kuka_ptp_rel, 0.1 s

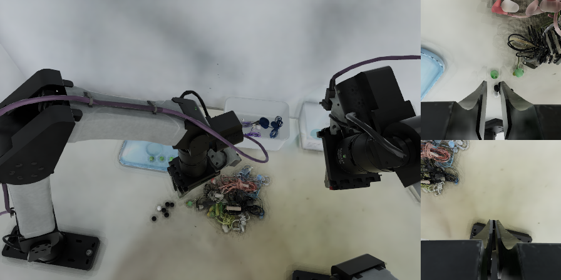R joints 27 57 65 -74 5 11, 162 -235 201, 39 11 -91, 26 -97 0, 4. L joints -56 111 73 -54 0 -4, 171 56 29, 0 1 -100, -79 -62 0, 17. Camera -107 -58 715, 53 8 -85, 16 -99 0

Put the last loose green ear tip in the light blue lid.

R: GRIP(0.0)
L: PTP_REL {A1 -0.01, A2 0.21, A3 -0.18, A4 0.38, A5 0.00, A6 0.00}
L: GRIP(16.6)
